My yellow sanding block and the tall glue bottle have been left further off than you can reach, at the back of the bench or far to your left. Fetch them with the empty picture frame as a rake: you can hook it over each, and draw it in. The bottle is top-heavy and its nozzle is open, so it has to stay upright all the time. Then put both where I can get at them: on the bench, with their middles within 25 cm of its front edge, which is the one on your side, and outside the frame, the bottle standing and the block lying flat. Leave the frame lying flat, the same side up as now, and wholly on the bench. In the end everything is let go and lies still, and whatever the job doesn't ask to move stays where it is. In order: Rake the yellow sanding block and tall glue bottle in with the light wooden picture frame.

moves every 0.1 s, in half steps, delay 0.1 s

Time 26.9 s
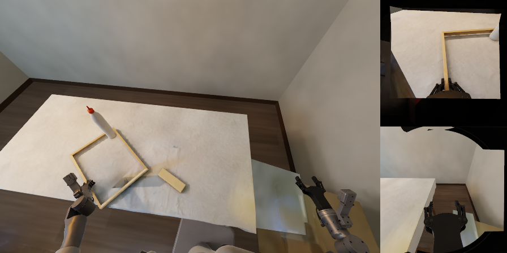C557 R637683299499526597600504500072e591711188 L345732302446563556572500569012e405657197

L477500436500494498490
L477498438
L475498436500496500490
L475500434e531518457
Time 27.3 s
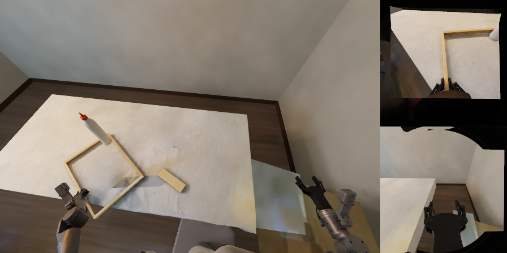C557 R637683299499526597600504500072e591711188 L341732290446563555571499570012e409659188

L475498434500496502490e533524457
L477500434502494500490
L475498436
L473498434500496500490
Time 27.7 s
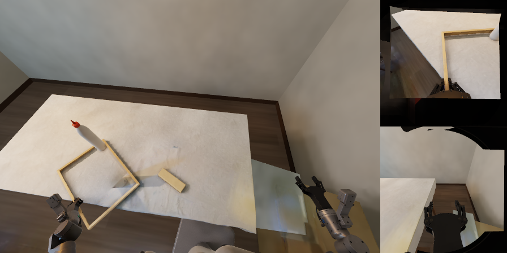C557 R637683299499526597600504500072e591711188 L337733278445563555570499571012e415661180

L473498432e530516470
L473498430498494500490e534524471
L475500432500492498490
L473498434
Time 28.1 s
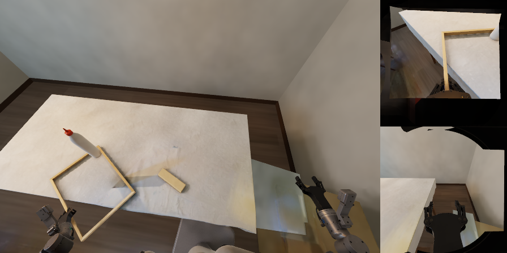C557 R637683299499526597600504500072e591711188 L333733266444564554569499572012e420662175

L473498434
L475498436500494502490e525514482
L480498453e523524486
L485500463
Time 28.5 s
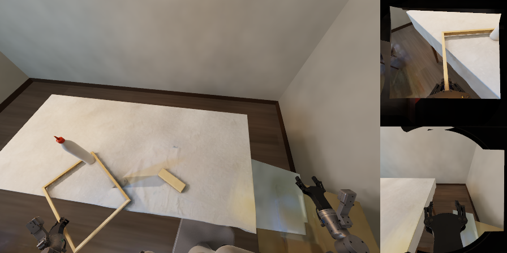C557 R637683299499526597600504500072e591711188 L328732255443563552568500574012e423662171

L488496469
L487498467
L488498471e512512495
L490498479e512518497
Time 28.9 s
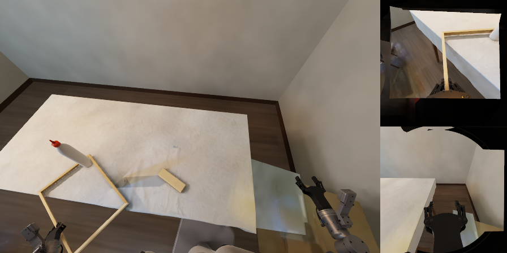C557 R637683299499526597600504500072e591711188 L327732250443563553568499574012e425663170

L492500481
L492498481
L490498479
L490498479
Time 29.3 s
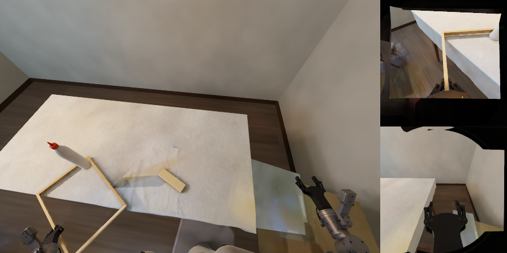C557 R637683299499526597600504500072e591711188 L326733247443563553567499574012e426665169

L492498481e510512497
L495498484e508512499
L497500490
L496498494
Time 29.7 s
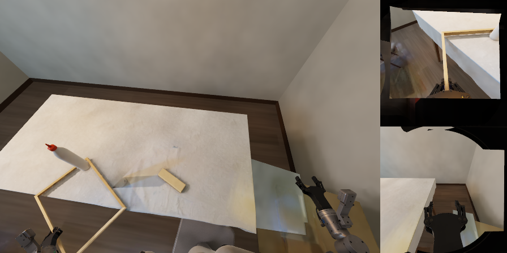C557 R637683299499526597600504500072e591711188 L325732245443563553567500574012e427666169

L495498492
L496498494
L498498496
hold
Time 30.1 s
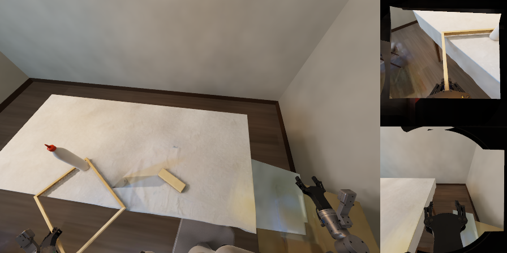C557 R637683299499526597600504500072e591711188 L325732245443563552567499574012e427666169

hold
hold
hold
L500494520
L499488540
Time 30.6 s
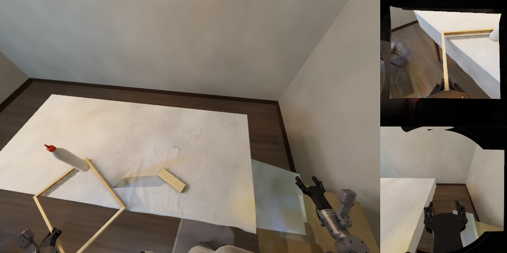C557 R637683299499526597600504500072e591711188 L324732245442563552566500575012e427667169

L503468562502500502490
L508454572506500504490
L514426577511502507490
L520410577513502507490
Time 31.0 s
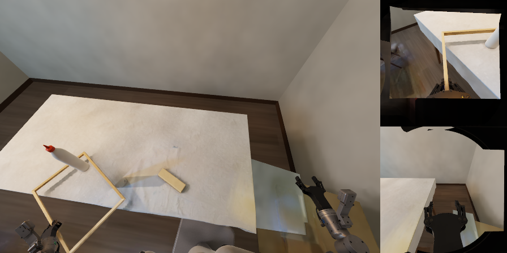C557 R637683299499526597600504500072e591711188 L324725254440561551565500576012e425668172

L525396570515502509490
L529392562515500511490e510524503
L530392554517500513490e514528503
L532390552519500513490
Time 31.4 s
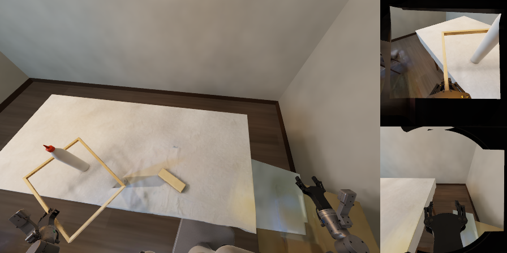C557 R637683299499526597600504500072e591711188 L329705266436552556564497577012e426670172

L536390547517500513490
L538390547517500513490
L542394551517502511490
L544394553515504511490
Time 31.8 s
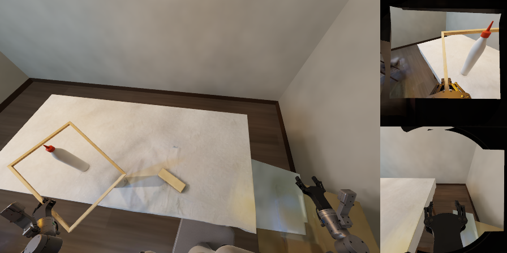C557 R637683299499526597600504500072e591711188 L335684274431540560563493578012e427674173

L551396558513508511490
L555400560513508511490e481520536
L557414562511510509490e479520540
L557424564511510507490
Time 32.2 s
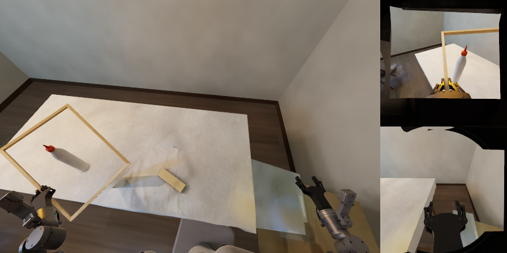C557 R637683299499526597600504500072e591711188 L344665284430531565566491575012e424676178

L553440558506510506490
L548452554504510504490
L546466553504510502490
L548472556504510502490
